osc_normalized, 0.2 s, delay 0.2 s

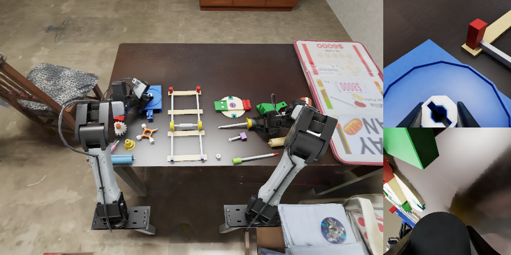R 409 -329 34, 40 65 -65, -76 -16 -63, 40. L 564 191 43, 67 -56 -50, -64 -77 -1, 28. Camera -98 -2 843, 51 -2 -86, -2 -100 2

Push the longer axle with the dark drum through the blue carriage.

[-0.022, -0.008, 0.128, 0.000, 0.021, -0.003, 1.00, -0.010, -0.018, 0.116, -0.001, 0.004, -0.003, 1.00]
